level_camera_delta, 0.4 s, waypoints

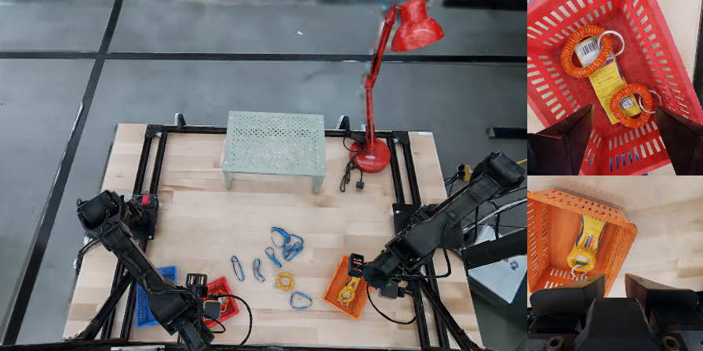R 316 929 104, -11 94 -32, 97 3 -24, 19. L -173 964 36, 11 99 0, -5 1 -100, 52. Camera 1019, 1 90 43, 100 -1 0

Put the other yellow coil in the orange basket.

R419504500507559487501 L535459499505477474501
